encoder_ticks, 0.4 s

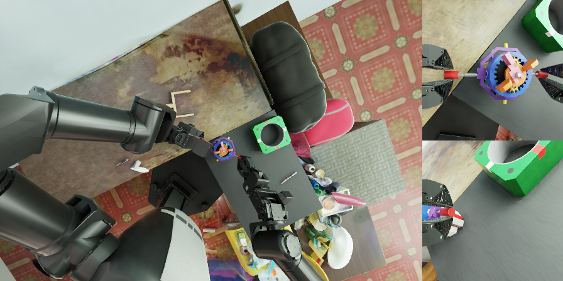R joints 97 -127 -83 -134 152 -45 -26, 383 -27 86, 20 51 -84, -90 -25 -36, 14. L joints 35 142 10 -133 89 12 -6, 331 157 80, 9 -40 -91, -96 -27 2, 13. Camera 416 173 819, -8 -7 -99, 66 -75 0
3147,608,1102,522,3780,1533,1749,14,2451,3666,2158,535,3058,2180,1976,13

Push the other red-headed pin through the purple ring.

3148,606,1101,521,3779,1534,1750,0,2452,3651,2146,538,3035,2169,1967,0
